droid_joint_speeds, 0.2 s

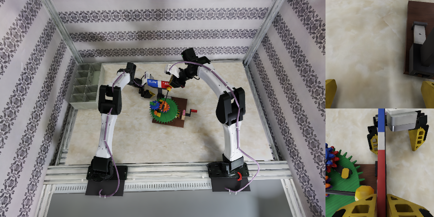R joints 23 124 114 -56 -32 -49, 438 -29 168, 13 64 -76, 98 -20 0, 8. L joints -7 152 125 -49 59 73, 506 73 29, -2 -86 -51, -100 2 0, 89. Camera -177 22 957, 50 0 -87, -2 -100 -1

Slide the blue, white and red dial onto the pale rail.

[-0.04, -0.04, -0.05, -0.02, -0.03, -0.03, 1.00, -0.03, -0.01, -0.02, 0.07, -0.01, -0.06, 0.04]
